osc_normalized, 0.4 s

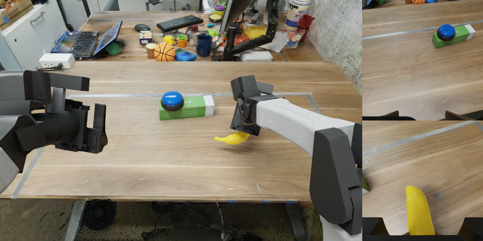R 508 -188 69, 61 -28 -74, -39 -92 2, 34. L 347 238 224, 74 -16 -66, -21 -98 1, 74. Camera 10 24 649, 69 0 -73, 0 -100 0

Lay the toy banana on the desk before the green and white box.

[-0.011, 0.292, -0.011, -0.005, -0.002, -0.003, 0.25, 0.000, 0.000, 0.000, 0.000, 0.000, 0.000, -0.99]
